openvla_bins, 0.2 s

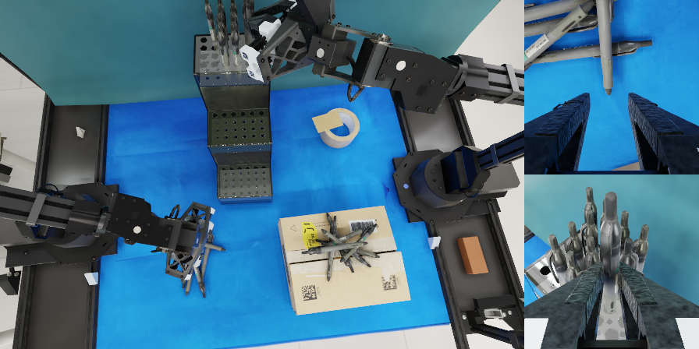R -15 -235 436, -69 -51 51, 68 -71 21, 8. L -143 159 667, 4 29 96, 30 -92 27, 26. Camera 779, 0 -29 -96

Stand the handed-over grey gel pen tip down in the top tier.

128 128 128 128 128 128 0 128 128 128 128 127 128 124
